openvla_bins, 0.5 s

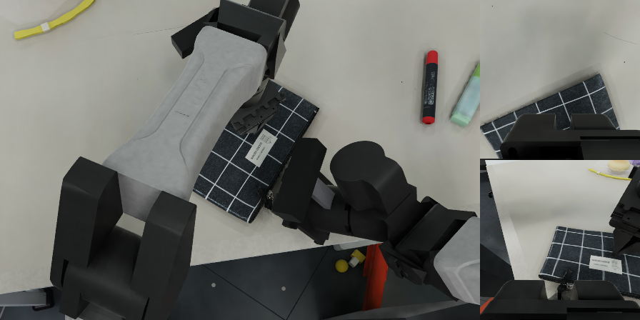R 58 72 677, -75 -7 66, 35 -89 30, 6. L 21 -46 709, -8 15 99, 82 -55 15, 0. Camera 687, 0 -33 -95

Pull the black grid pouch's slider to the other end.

119 143 122 129 128 129 0 128 128 128 129 128 128 0
